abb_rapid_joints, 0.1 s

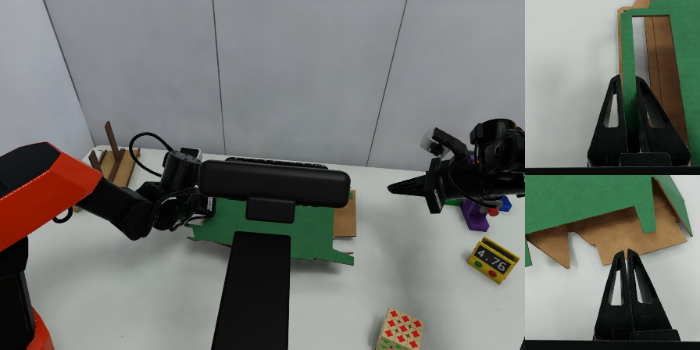R joints -5 109 -84 39 58 -61, 376 -229 153, 31 81 -50, 94 -35 0, 0. L joints -32 101 -45 -25 24 -14, 388 172 80, 84 -4 -54, -5 -100 -1, 9. Camera -154 -37 593, 77 10 -63, 13 -99 0
T_ROB_R: MoveAbsJ [-4.6,108.6,-84.4,38.9,57.6,-60.9], vmax, fine, tool0;
T_ROB_R: g_MoveTo 0.0;
T_ROB_L: MoveAbsJ [-32.1,100.7,-44.9,-24.9,24.1,-14.4], vmax, fine, tool0;
T_ROB_L: g_MoveTo 8.9;

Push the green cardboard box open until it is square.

T_ROB_L: MoveAbsJ [-24.7,100.7,-44.2,-27.9,10.9,-6.0], vmax, fine, tool0;
T_ROB_L: g_MoveTo 0.0;
